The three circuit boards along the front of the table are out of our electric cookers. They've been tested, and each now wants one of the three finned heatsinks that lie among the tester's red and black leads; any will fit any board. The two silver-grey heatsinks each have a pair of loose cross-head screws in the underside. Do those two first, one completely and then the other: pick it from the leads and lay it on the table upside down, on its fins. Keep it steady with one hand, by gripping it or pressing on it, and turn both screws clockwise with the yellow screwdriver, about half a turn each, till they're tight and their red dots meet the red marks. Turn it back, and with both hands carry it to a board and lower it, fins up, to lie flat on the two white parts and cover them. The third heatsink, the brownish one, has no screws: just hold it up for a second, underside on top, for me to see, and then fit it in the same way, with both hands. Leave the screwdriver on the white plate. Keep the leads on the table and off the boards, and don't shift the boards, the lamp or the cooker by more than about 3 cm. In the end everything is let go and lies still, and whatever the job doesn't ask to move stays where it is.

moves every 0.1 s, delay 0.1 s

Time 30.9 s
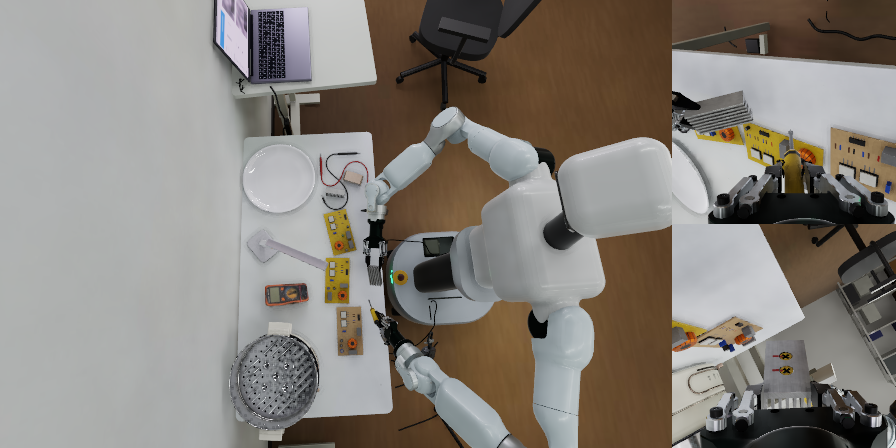C576 R536829282499517401593464492044e604780404 L535827244462574555503560420017e614714155

R505484495493484522490 L499499503505485488490
R504483494493484523490 L498500502506486488490
R503483493493485522490 L498501500507487488490
R501486493495492512490 L496504495507487487490
R497490494498498503490 L496506493508489487490
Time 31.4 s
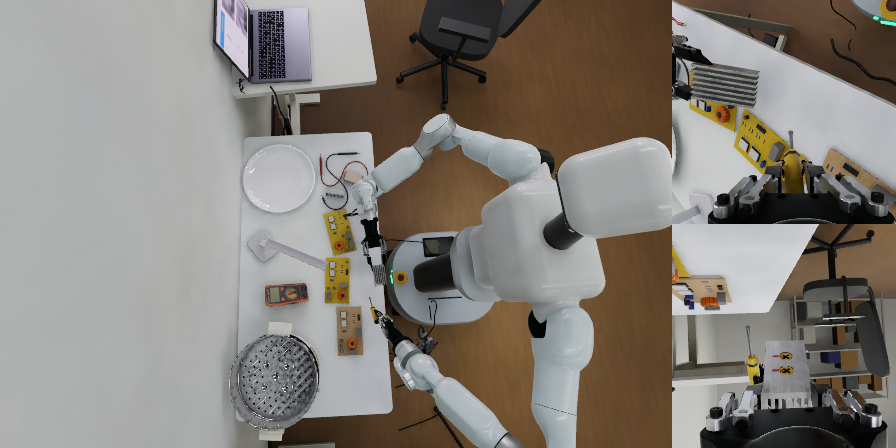C576 R539825281519511402598499519044e597781399 L536828245466577555538564434017e613715155

R499493496 L494507490509490486490
R500493496 L494509487510490486490
R501494495 L492510484510491486490e493509501
R501494495 L493512484511492486490e491510502
R500494496 L491512484510491486490
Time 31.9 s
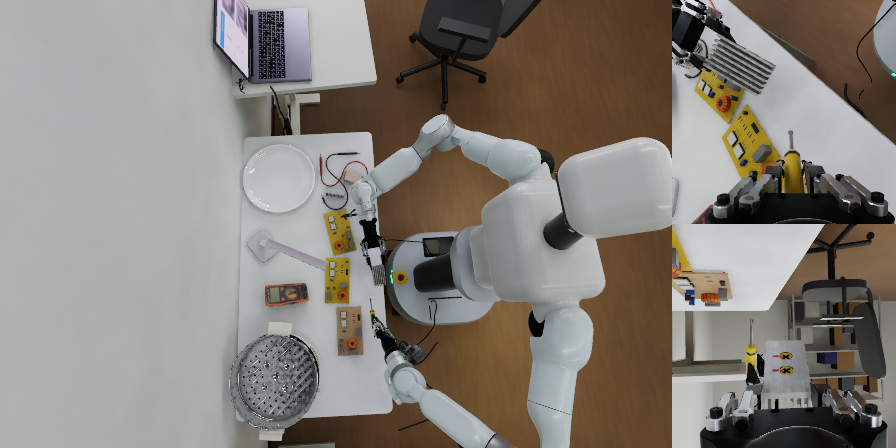C576 R539824281519511402598499519044e596781398 L535831241476573564563562453017e609717156

R500496498 L493512483510491485490
R500498499 L495512485511491486490
L497514485511490487490
L501514488511490487490
Re496496502 L502513491511490488490
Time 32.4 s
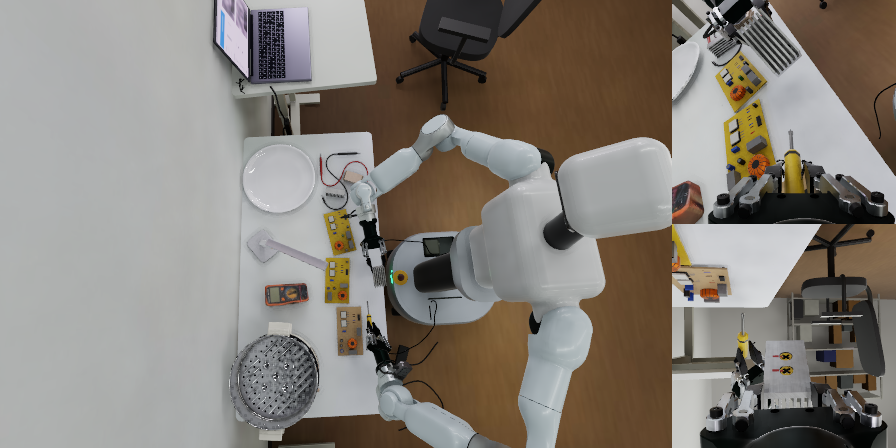C576 R539823280519510402598500519044e595781398 L532835236481561577585549481017e603723158

Re496496502 L505513496511489489490e503520499
L508513499512488490490e509523497
L509509502514487491490
L509509502513487491490
L509510503513487491490
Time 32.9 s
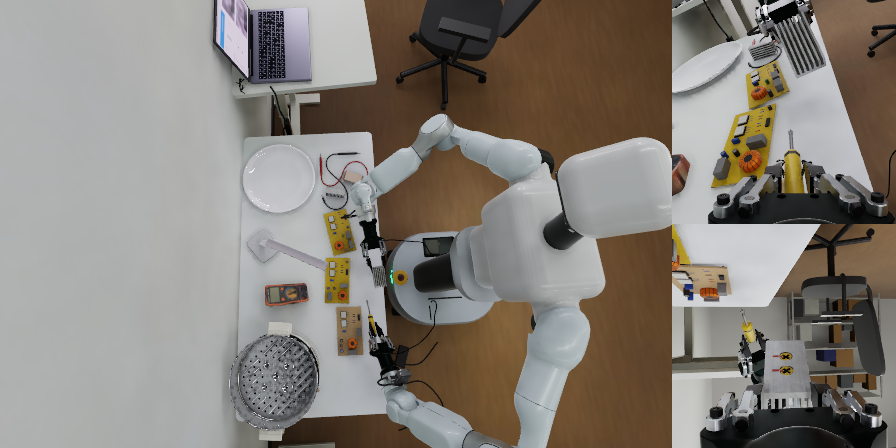C576 R539823280519510402598499519044e595780399 L535840237473546584594533512017e605732158

L509509504514486491490
L509509504514486492490
L510509504513487492490
L509508503513487491490
L510509503513487492490
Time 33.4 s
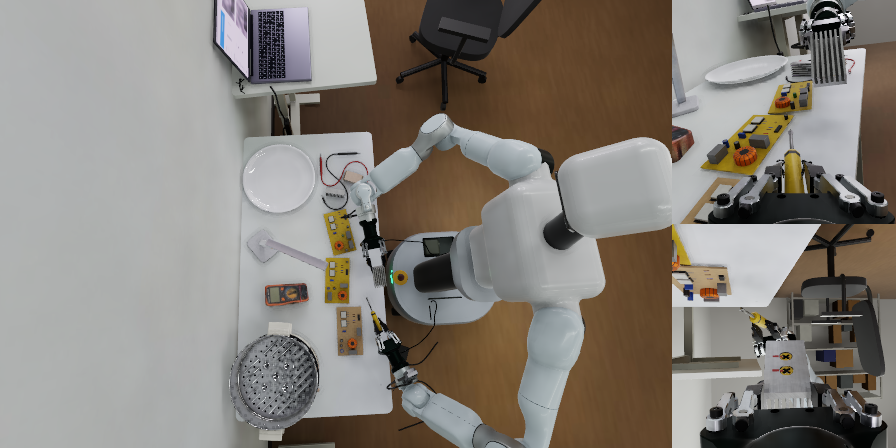C576 R539823280519510402598500519044e595780399 L539844240458530585591511541017e616747158

L508515502510490494490
L507521502508493495490
L501527500504496498490
L500532498
L499525496
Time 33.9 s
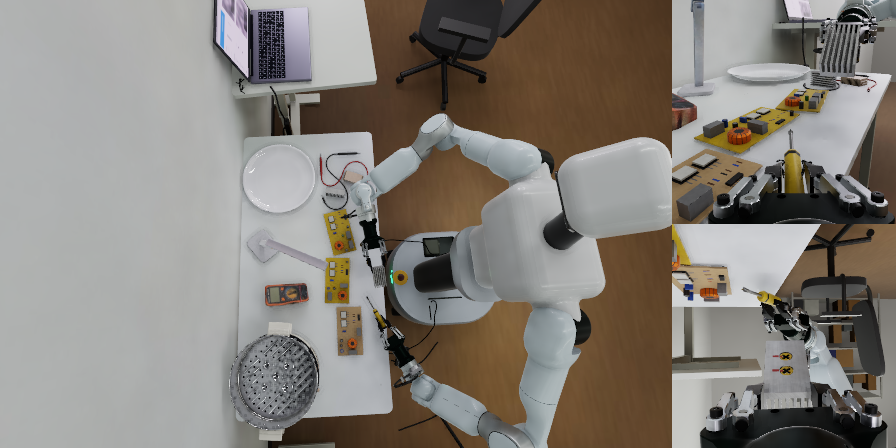C576 R539823280519510402598499519044e595780399 L542854242451524584586500550017e624760161

L499518495
L499509496
L499503497
L500501497500499500520
L500501498500499500520
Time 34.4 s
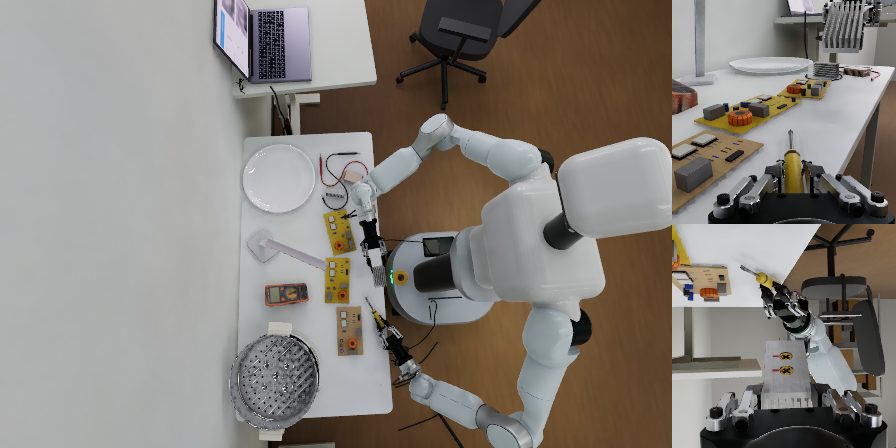C576 R539823280519510402598499519044e595780399 L541860241450524583586500551020e626767165

L500501499500500500516
hold
hold
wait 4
L504485495
L507470490
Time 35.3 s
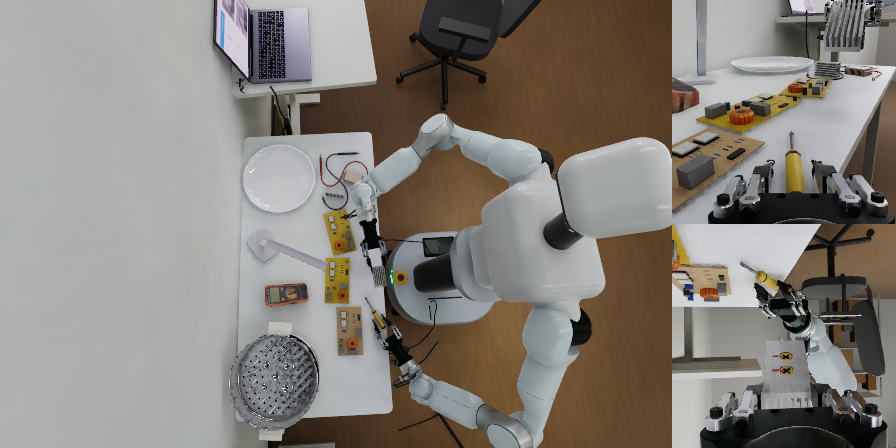C576 R539823280519510402598500519044e595780399 L541859241450523583586500551035e627767165

L505478492
L502493501e509498498
L501499503e507504501
hold
hold
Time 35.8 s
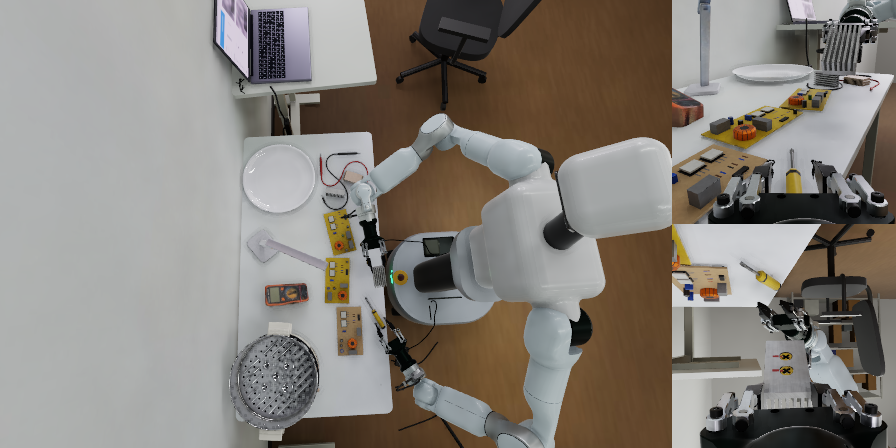C576 R539823280519510402598500519044e595780399 L543852238450523583586500552035e630761161

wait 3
L502485507501504500506
L503469515502508501506
L498459531505513503515
L497458544506517503513e493511506
L495458550507518503519e490519511
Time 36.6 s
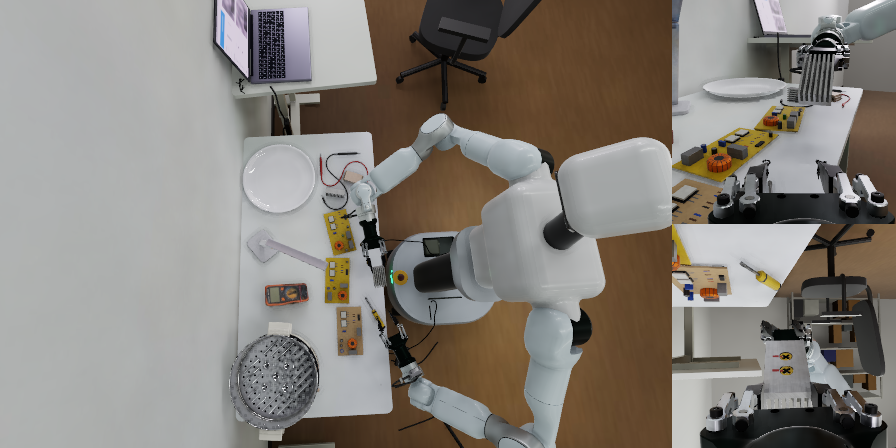C576 R539823280519510402598500519044e595780399 L545839250467519592594498534050e628760161

L494456548508518504513
L495474528504510503508
L494490507
hold
hold
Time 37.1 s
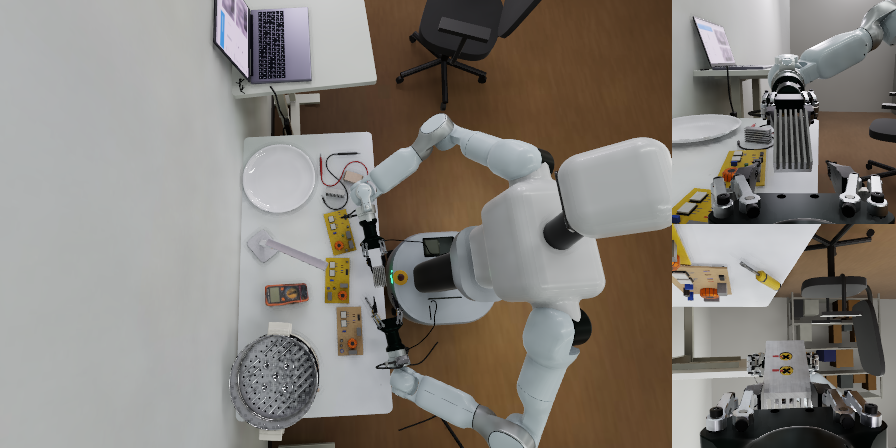C576 R539823280519510402598500519044e595780399 L544828262481512597598500519063e624765164

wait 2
L497502516
L494503531
L496500534
L497500526e499516511
L498501513501500500468e502511507
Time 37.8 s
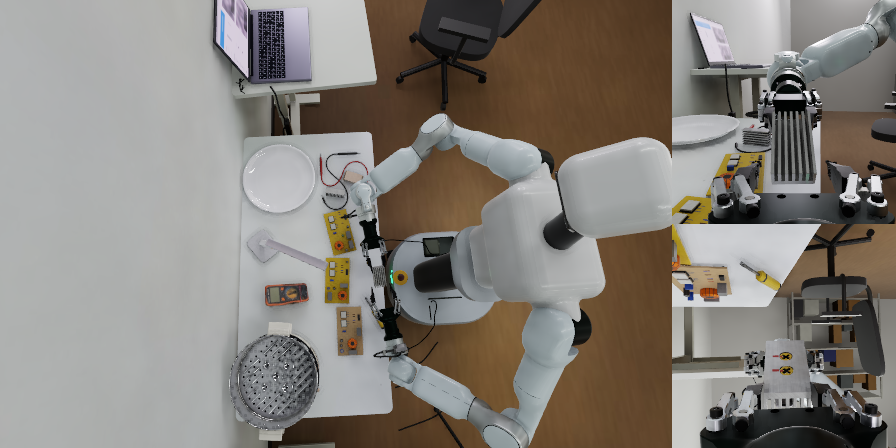C576 R539823280519510402598500519044e595780399 L542830273481513597598500519063e622769167

L498498504501499500468
L498499499500500500478
L500500499500500500488
L500500499500500500488
L500500500500500500488
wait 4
R500500500500500500514
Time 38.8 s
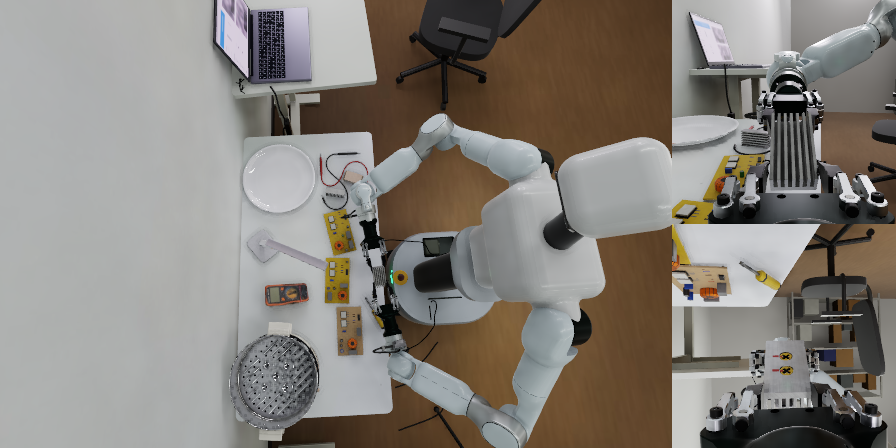C576 R539823280519510402598499519044e595780399 L542830274481512597598500519044e623771168

R500500500500500500513
R500500500500500500511
hold
hold
hold
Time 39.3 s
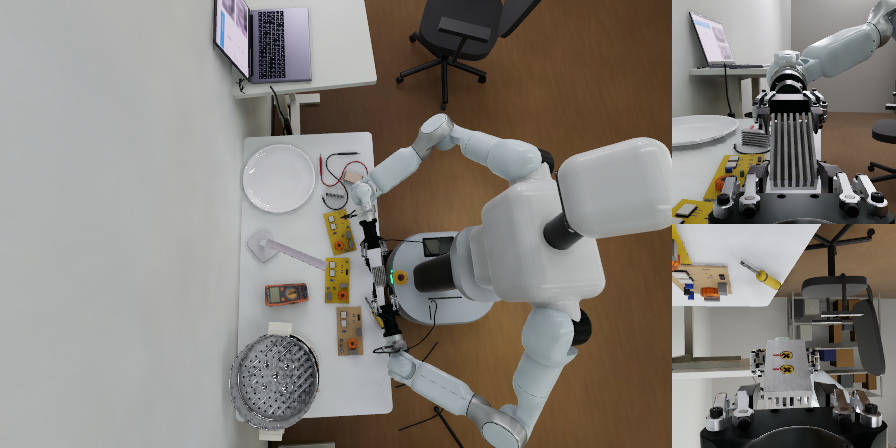C576 R539823280519510402598500519055e594779400 L542830274481512597598500519044e623769167

hold
R500501500505500501500 L500499499495500499490
R500503500511500502500 L500498499489500498490
R501499501512499503500 L500493500487500498490
R501499502512499504500 L501492502488501498490
R501500502512500504500 L502493502488501498490
R502500501512499503500 L500493501487501499490
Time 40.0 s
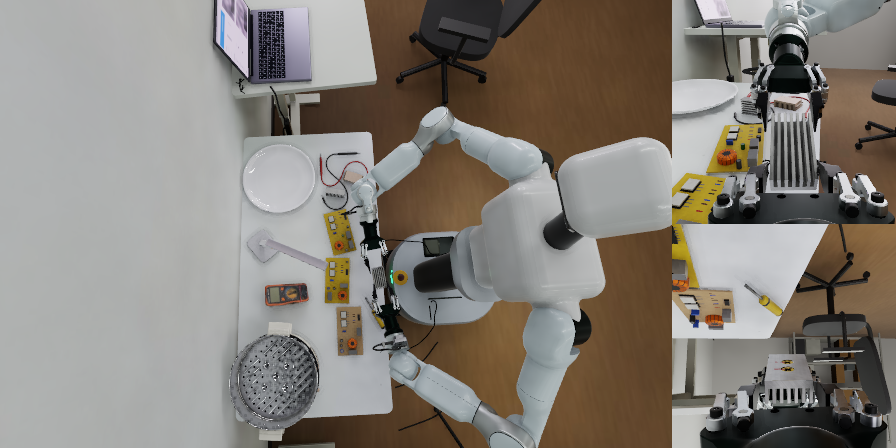C576 R538825280517532407598500518055e593775403 L542830273482536592598499520044e623762163

R502500501513499503500 L501492502487501499490
R500499500512499503500 L500492503488500498490
R501498500512499503500 L501493503488501498490
R500500501512500503500 L500493502488501499490
R501499500512499504500e485481504 L499493502488500499490
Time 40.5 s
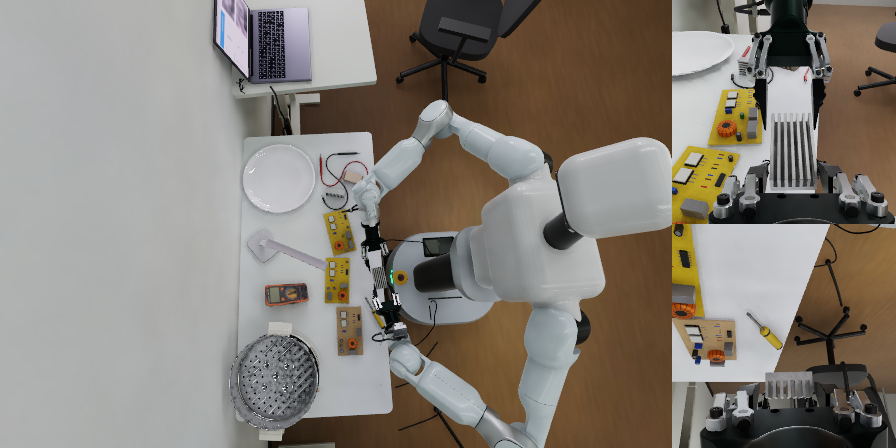C576 R538827281516554417598499518055e589769405 L542829272484558580598499520044e621757160

R501500500512499503500e482479502 L500493502487500498490e492501502
R501497500507499502476 L500494503493501499490e495503502
R500496499502499502476 L498492506
R501500501501499500483 L499498501
R500501501500500500488 L500499502
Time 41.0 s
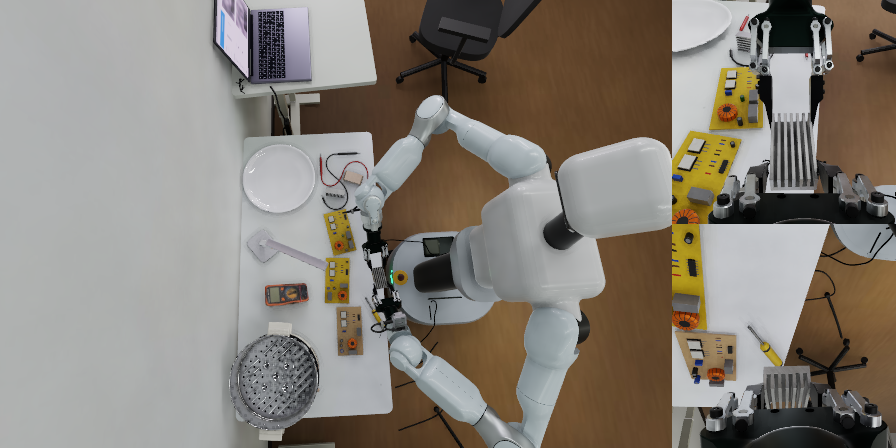C576 R539827281515563424598500519044e584765405 L542827272485567573598500520044e619757161

R500501500500500500488
R500501500500500500488
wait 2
R487508484500502500490 L487506485500502500490
R474516469500504500490 L473514469500505500490
R468519460500505500490 L465518461500505500490
R467520460500505500490e471507464 L465519461500504500490
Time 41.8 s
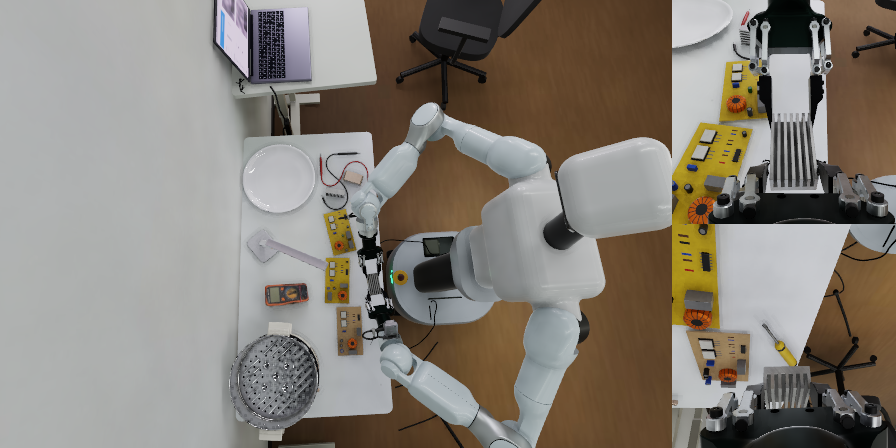C576 R530831271511562423599500514044e579768397 L533832263490567574599500514044e614758163

R468520459500505500490e470503463 L466519460500504500490
R466519460501505500490 L465518461500505500490
R467519461501505500490 L465518462500504500490
R469520462501505500490 L468519463500504500490
R474521467500504500490e481501462 L473520468
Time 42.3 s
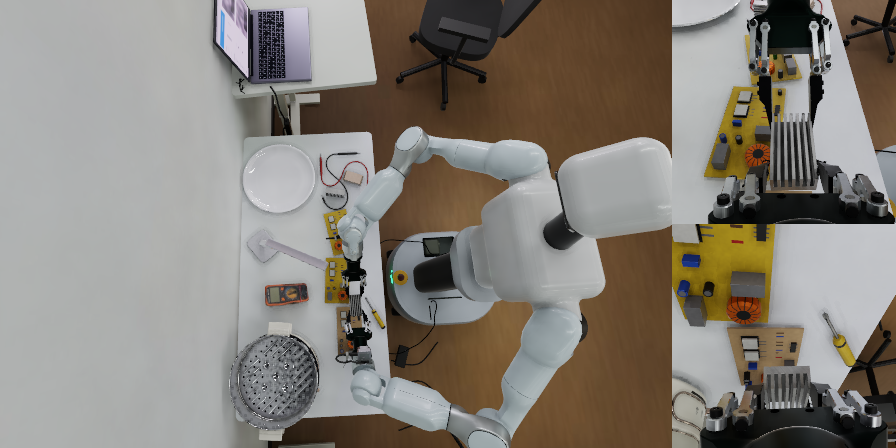C576 R514841252505563422600500506044e568772379 L516842244496567575600500505044e602762170

R478521472e483498465 L477520473500502500490
R481521479 L482520480
R485521481 L485520482
R492514489 L493513490
R498506495 L499504496
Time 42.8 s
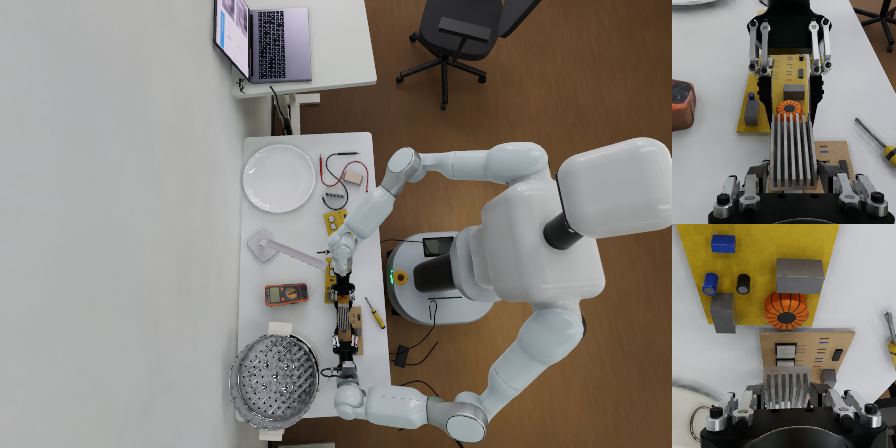C576 R506851243503562422600500504044e562773365 L508851234497566575600500504044e592766178

hold
hold
hold
R500507500 L501507501
R501514502 L501514503
R502515502 L502515503
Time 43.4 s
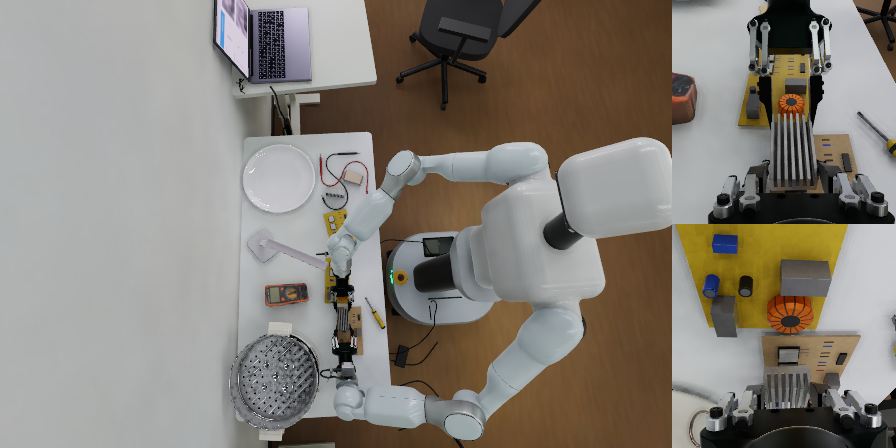C576 R506853243503562422600500504044e562773363 L507854234497567575600501504044e591767179

R503512501 L502511501
R501508500e496496499 L501508500
R501508500e495494499 L501508501
R500504500 L500504501
hold
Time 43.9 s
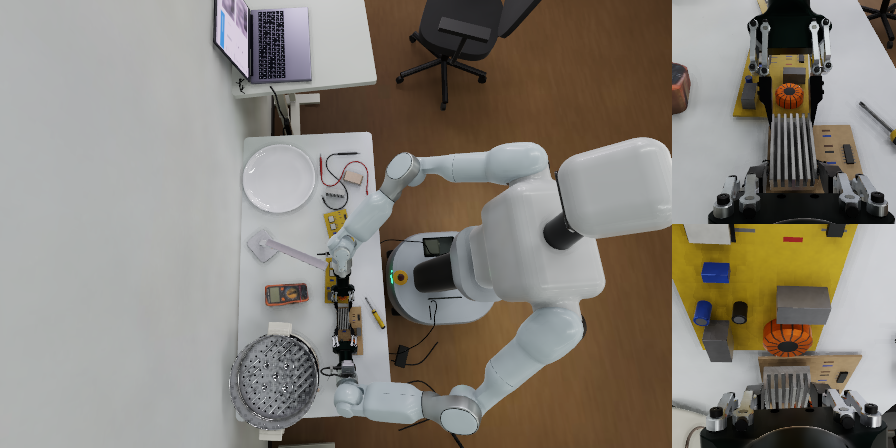C576 R506857243503562422600500504044e562773361 L508858234497567575600500503044e590768181

L500501501501501500519
L501501501501501500519
L500501499500499500514e499496498
L500501496e500496496
L502502496
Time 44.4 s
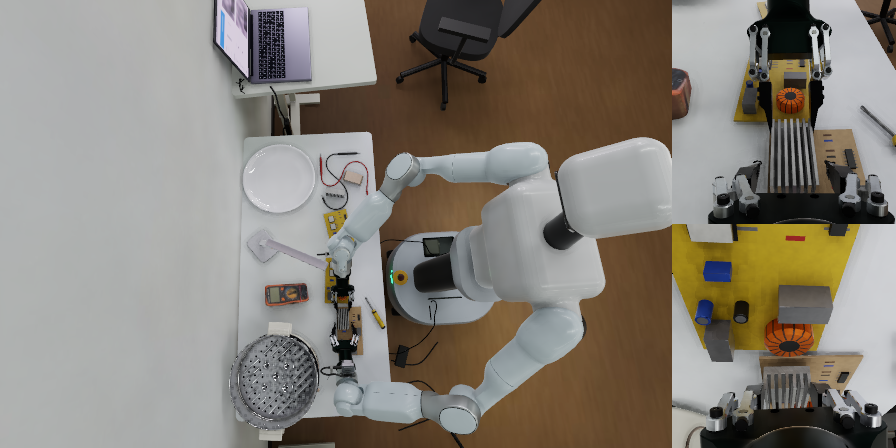C576 R506857243503562422600500504044e561773361 L508858235497566575600501503061e590768182

L500501499
hold
R501501501501500500519
R501501501501500500519
R501498499499500500515
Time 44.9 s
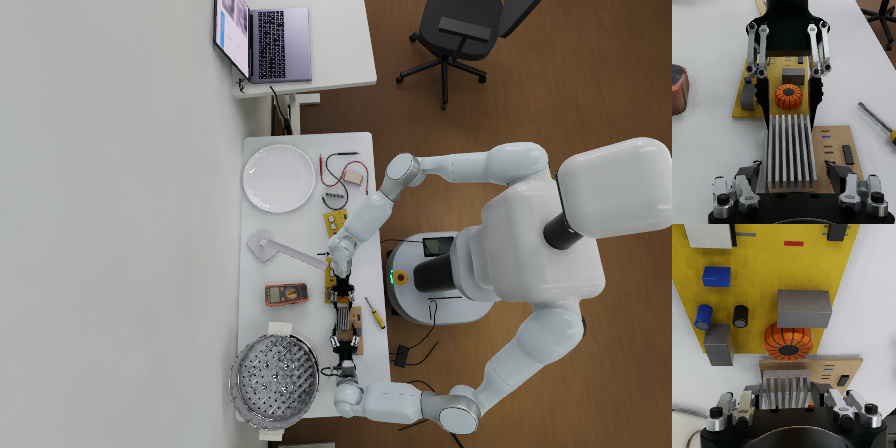C576 R506858243503563423600500503058e561773361 L508858235498566575600500503061e589768181

R500497498
R500498499
hold
hold
hold
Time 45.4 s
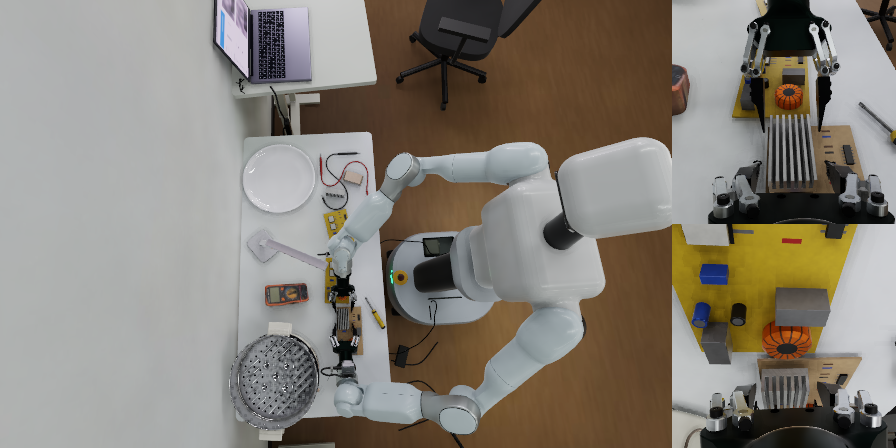C576 R506857243503563422600500503062e562772363 L508858234497566575600500503061e591767180

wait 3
R499490508 L500490494
R499480515 L500480487
R496477527 L506478486502498501500
R495480534501501501500 L513481491505495502500
R494488548 L533494497510490502492
R494492558501503500500 L546500503515485504492
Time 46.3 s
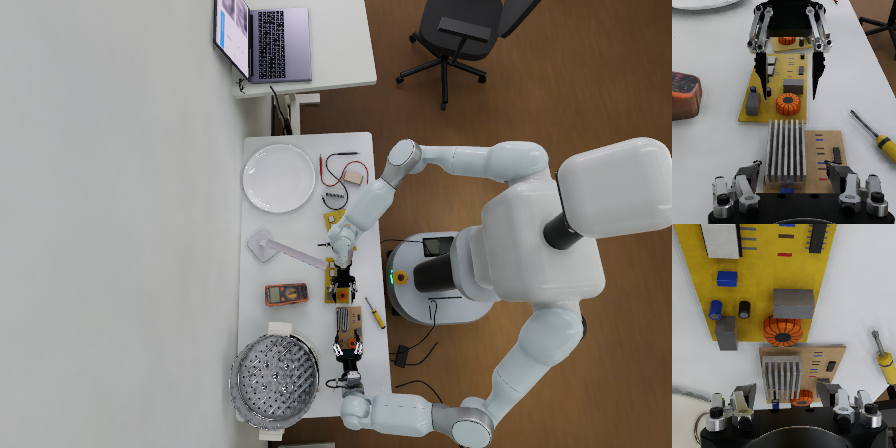C576 R507848255503562422600500504062e564768375 L512848229487559580599504513059e603764172

R493496569502504500505 L562509507519483504486
R494497572502503500505 L568510511521481504490
R494499573502504500506 L571514510521480503485
R493499573502504500500 L571513510521480503489
R495499573502504500505 L544510508512489501493e539511505
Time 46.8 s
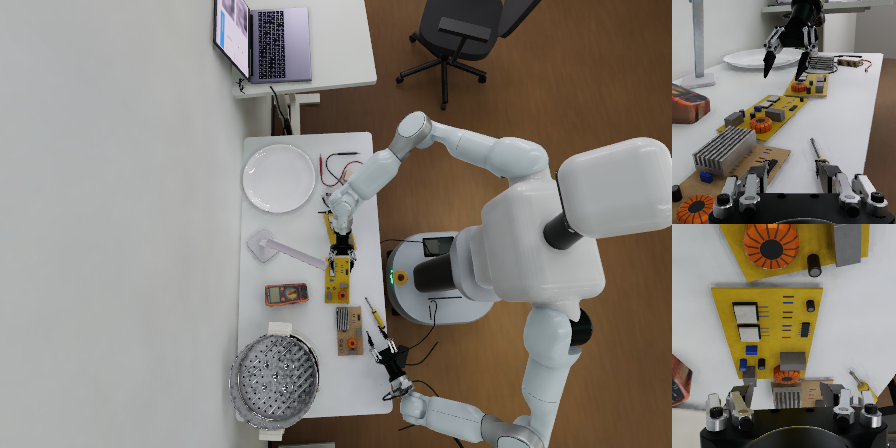C576 R505846288499564423600500499068e572762395 L542852231451524584587502550038e632764163

R494499573502504500500 L518506505503498499500e521510506
R496499573502503500505 L493494498
R494499574502504500500
R493499575502505500505 L502501502
R494500574502505499500 Le510508505
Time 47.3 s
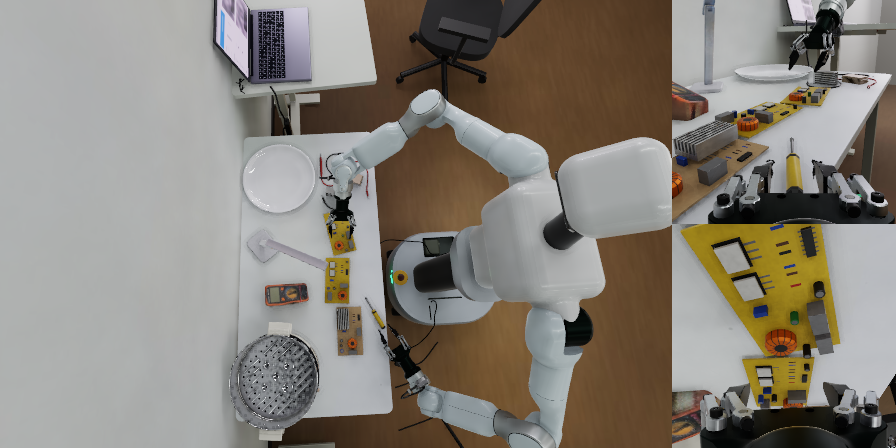C576 R503844318496564424600501495073e581756408 L546853232449522583586500552036e640767164

R495500573502504499505 Le512509507
R494499573502504500500 L498498500
R493499573502504500505
R493498573502504500500
R493501567502504500500 Le512509507
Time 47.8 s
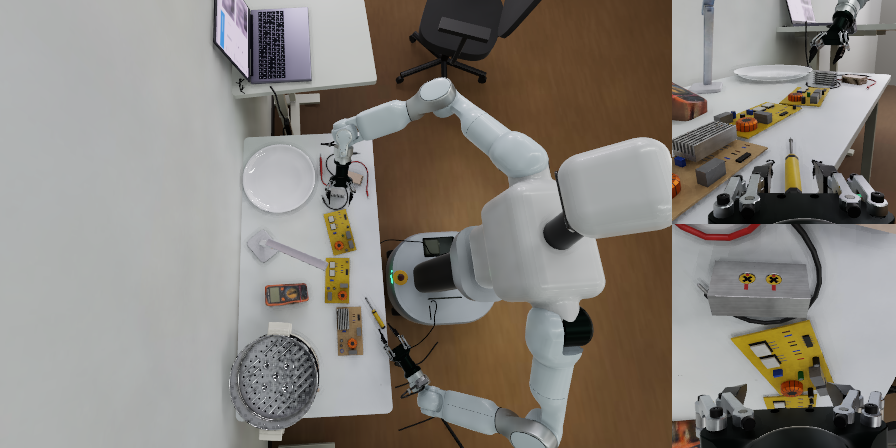C576 R502843357492566425599500490081e586752414 L546853232449522583586500552036e642769166

R494504561502504500500 Le513511509
R495514547501503500500
R495522533
R498517513
R498507500 Le507506505
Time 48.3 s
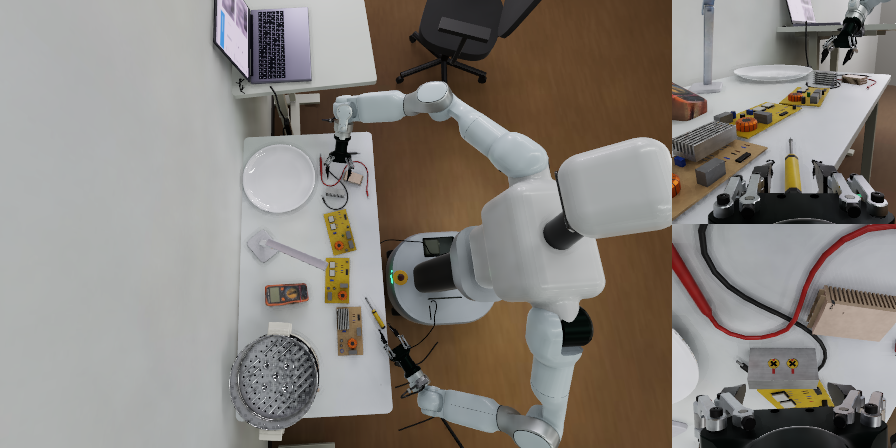C576 R500849378489567427599500486081e585754412 L546853232449522583586500552036e645771167

R499501497 Le507506505
hold
hold
hold
hold
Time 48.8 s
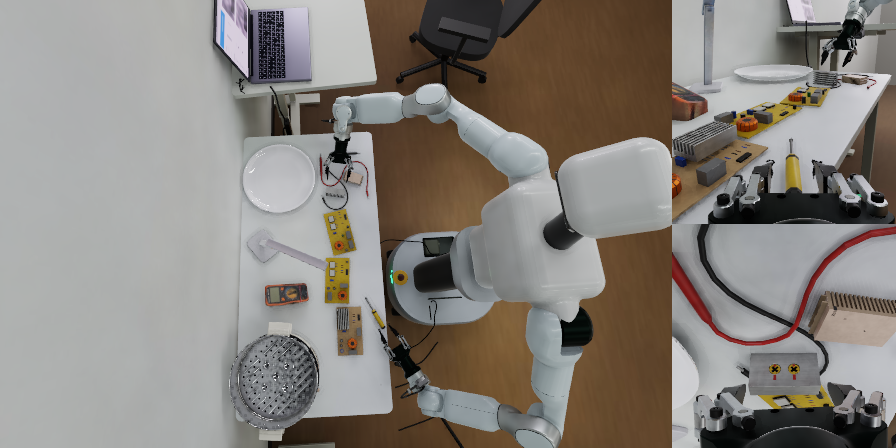C576 R500849378490567426599500486081e584755411 L546853232450522583586500552036e646772168

hold
hold
hold
R499502498500500500491
R499504496500500500491
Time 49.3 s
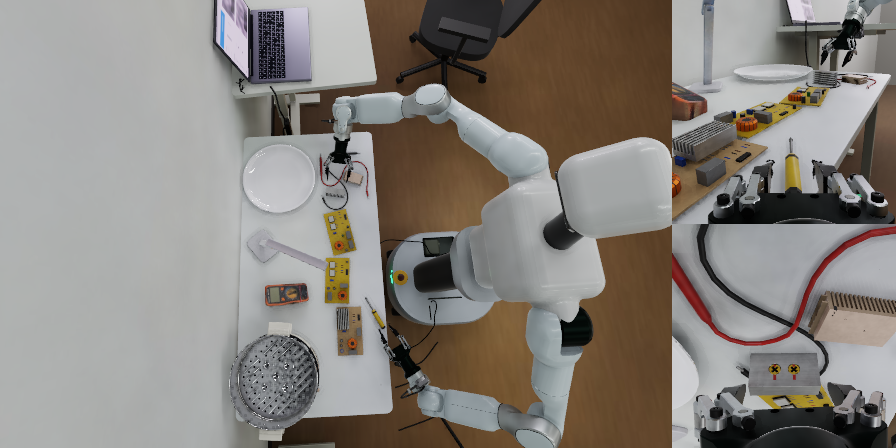C576 R500849378490567426599500486079e583755410 L546853232450522583586500552036e646773168

R499506494500500500505
R500507494500501500509
R500508494500501499507
R501507494
R501505496
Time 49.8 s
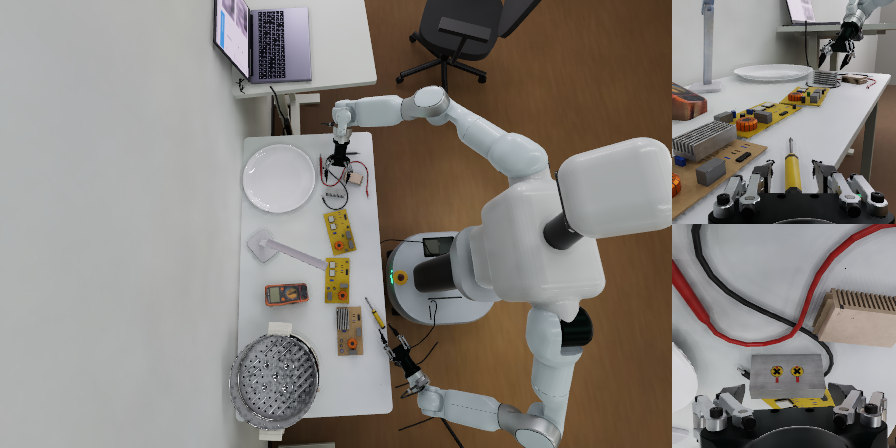C576 R499852375489566426599500485082e583756409 L546853232450522583586500552036e646773169

R501506497
R500507497
R500506497
R501503498
R502502500
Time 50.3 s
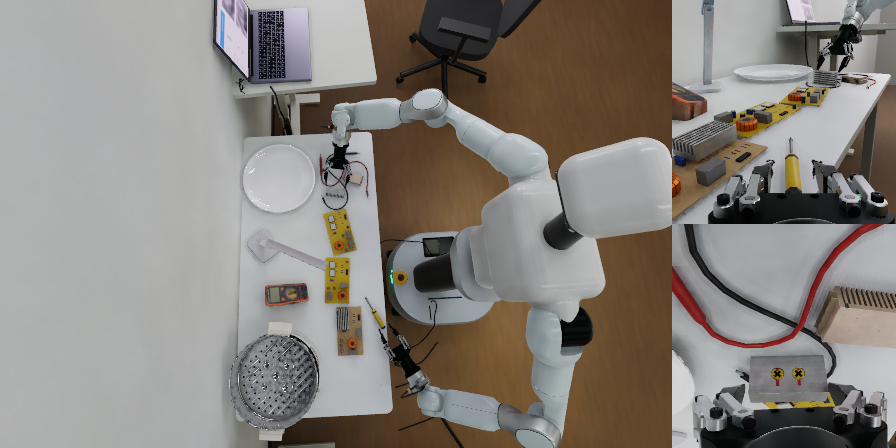C576 R498853373489566426599500485082e582757408 L546853232450522583586500552036e646773169

R502502501
R502502502
R502502502
R501501501
hold
